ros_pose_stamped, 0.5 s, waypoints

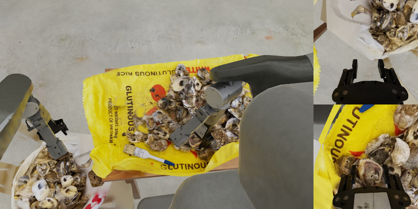R 293 -5 55, -9 15 -98, 85 52 0, 50. L 368 471 33, 4 0 -100, -49 87 -2, 40. Camera 7 158 782, 51 -5 -86, -10 -99 0
right_pose: {position: {x: 0.2933, y: -0.0054, z: 0.0554}, orientation: {x: -0.486, y: -0.869, z: -0.046, w: 0.077}}
right_gripper: {position: 0.0498}
left_pose: {position: {x: 0.3679, y: 0.4711, z: 0.0330}, orientation: {x: -0.256, y: 0.966, z: -0.005, w: 0.018}}
left_gripper: {position: 0.0402}

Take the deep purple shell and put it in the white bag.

right_pose: {position: {x: 0.2944, y: -0.0045, z: 0.0811}, orientation: {x: -0.487, y: -0.869, z: -0.045, w: 0.078}}
right_gripper: {position: 0.0072}
left_pose: {position: {x: 0.3774, y: 0.4476, z: 0.0678}, orientation: {x: -0.251, y: 0.967, z: -0.043, w: 0.026}}
left_gripper: {position: 0.0416}
